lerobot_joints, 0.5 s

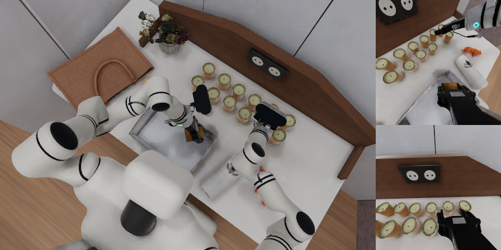R joints 47 105 42 76 4 -59 -101, 508 -112 113, 71 1 -71, 2 -100 0, 60. L joints -31 -116 104 103 -37 -96 -2, 299 58 118, 14 -32 -94, -69 -71 14, 48. Camera 76 -66 1118, 22 17 -96, 59 -81 -1
{"right_j1.pos": 47.4, "right_j2.pos": 105.2, "right_j3.pos": 42.5, "right_j4.pos": 76.0, "right_j5.pos": 4.3, "right_j6.pos": -59.3, "right_j7.pos": -101.3, "right_grip.pos": 96, "left_j1.pos": -30.9, "left_j2.pos": -116.4, "left_j3.pos": 103.6, "left_j4.pos": 102.6, "left_j5.pos": -36.6, "left_j6.pos": -96.4, "left_j7.pos": -2.0, "left_grip.pos": 78}

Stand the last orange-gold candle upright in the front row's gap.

{"right_j1.pos": 30.6, "right_j2.pos": 104.0, "right_j3.pos": 31.8, "right_j4.pos": 85.2, "right_j5.pos": -32.6, "right_j6.pos": -51.6, "right_j7.pos": -89.0, "right_grip.pos": 98, "left_j1.pos": -43.2, "left_j2.pos": -115.3, "left_j3.pos": 95.4, "left_j4.pos": 92.7, "left_j5.pos": -41.6, "left_j6.pos": -98.6, "left_j7.pos": -21.3, "left_grip.pos": 59}
